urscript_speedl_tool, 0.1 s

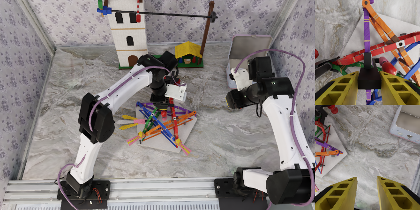R 274 737 430, -12 91 39, 95 0 31, 30. L 18 827 473, 25 97 -4, -21 1 -98, 30. Camera 953, -2 87 49, 100 2 0

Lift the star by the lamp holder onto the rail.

speedl(in_tool([0.000, 0.000, 0.000, 0.00, 0.00, 0.00]), a=5) # right
rq_move(173) # right
speedl(in_tool([0.003, 0.004, 0.006, 0.00, 0.00, 0.00]), a=5) # left
rq_move(255) # left
